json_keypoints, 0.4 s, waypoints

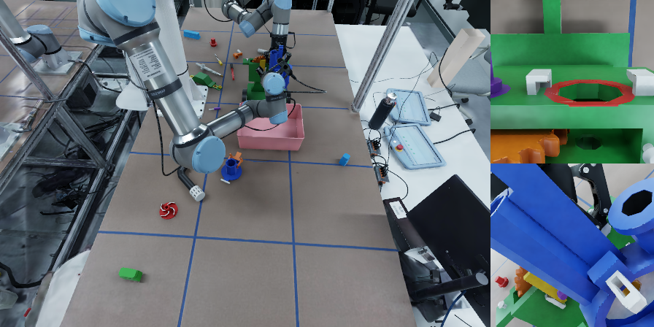R 460 -89 245, -9 84 -54, 69 -34 -64, 65. L 515 11 223, -1 -26 -97, 100 -2 -1, 27. Camera 420 -1132 1012, -3 57 -82, 100 5 0
{"right": {"points": [471.0, -189.3, 309.1, 430.8, -74.4, 271.9, 489.5, -103.2, 217.2]}, "left": {"points": [516.6, 41.7, 339.3, 538.6, 10.7, 223.0, 491.2, 11.6, 223.5]}}

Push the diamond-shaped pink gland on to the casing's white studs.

{"right": {"points": [470.5, -189.4, 309.2, 430.6, -74.6, 271.5, 489.2, -103.3, 217.4]}, "left": {"points": [516.8, 37.5, 339.4, 525.2, 6.9, 223.2, 505.0, 7.3, 223.4]}}
